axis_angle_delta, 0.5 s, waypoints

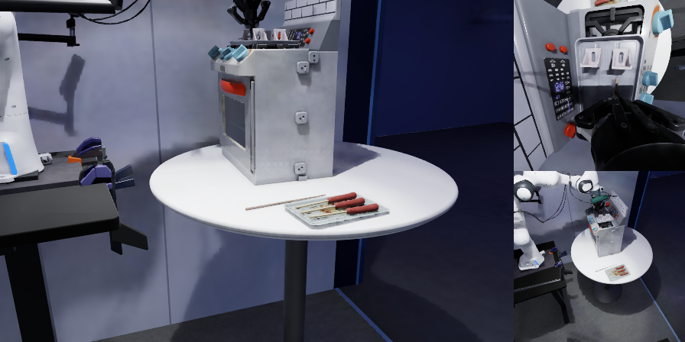R 664 49 408, 17 -5 -98, -97 14 -18, 5. Camera 134 -1094 367, 41 86 -29, 90 -43 0

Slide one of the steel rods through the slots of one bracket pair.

position: -0.5 -1.1 -0.2; rotation: 0.63 -0.54 0.55 2.1; gripper: 0.0
